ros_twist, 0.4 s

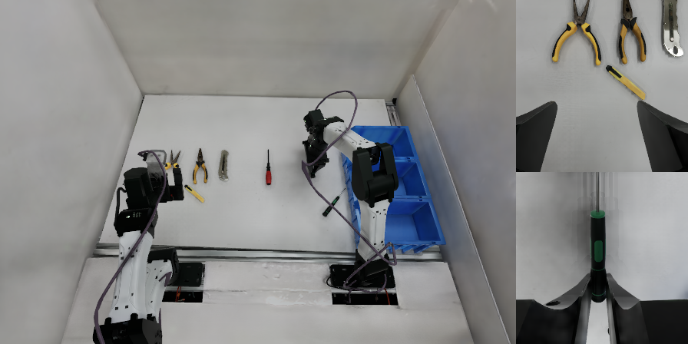R 389 -174 30, 13 3 -99, 8 -100 -2, 16. L 245 325 167, 83 1 -56, 1 -100 0, 88. Camera -165 34 972, 50 0 -87, 1 -100 1

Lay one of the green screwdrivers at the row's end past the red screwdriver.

right_twist: {linear: {x: -0.001, y: -0.001, z: 0.000}, angular: {x: 0.00, y: 0.00, z: 0.00}}
right_gripper: {position: 0.000}
left_twist: {linear: {x: 0.000, y: 0.000, z: 0.000}, angular: {x: 0.00, y: 0.00, z: 0.00}}
left_gripper: {position: 0.089}
